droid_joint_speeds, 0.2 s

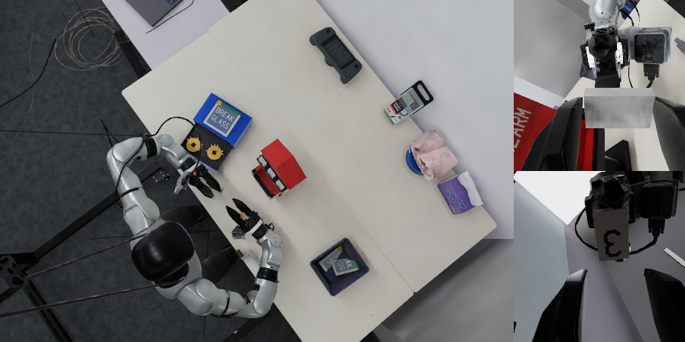R joints -48 -48 51 4 -92 -22 -60, 225 21 170, -16 98 13, -71 -21 67, 34. L joints -37 87 -56 -3 -7 -66 -3, 204 84 176, 14 -98 -12, -59 2 -81, 43. Camera 229 -99 1504, 9 12 -99, 80 -60 0

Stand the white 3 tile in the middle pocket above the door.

[-0.26, -0.05, 0.08, -0.08, -0.21, -0.15, 0.03, 0.58, 0.00, 0.00, 0.00, 0.00, 0.00, 0.00, 0.00, 0.63]
